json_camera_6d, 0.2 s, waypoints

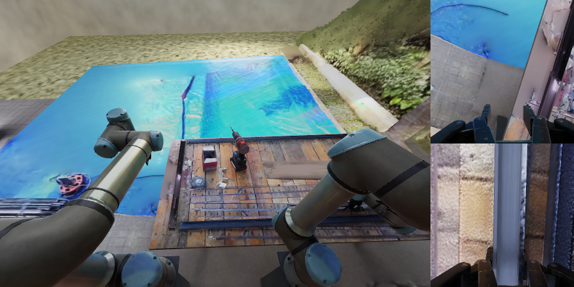R 699 334 929, 2 69 72, 6 72 -69, 36. L -378 108 884, 1 69 72, 94 -25 23, 48. Camera 928, -1 -69 -72
{"right": {"position": [0.699, 0.334, 0.929], "rotation": [0.998, -0.056, 0.031, 0.062, 0.721, -0.690], "gripper": 0.036}, "left": {"position": [-0.378, 0.108, 0.884], "rotation": [-0.337, -0.676, 0.655, 0.942, -0.246, 0.230], "gripper": 0.048}}

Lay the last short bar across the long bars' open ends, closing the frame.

{"right": {"position": [0.699, 0.333, 0.928], "rotation": [0.998, -0.055, 0.032, 0.061, 0.721, -0.691], "gripper": 0.000}, "left": {"position": [-0.378, 0.107, 0.884], "rotation": [-0.337, -0.676, 0.656, 0.942, -0.245, 0.231], "gripper": 0.048}}
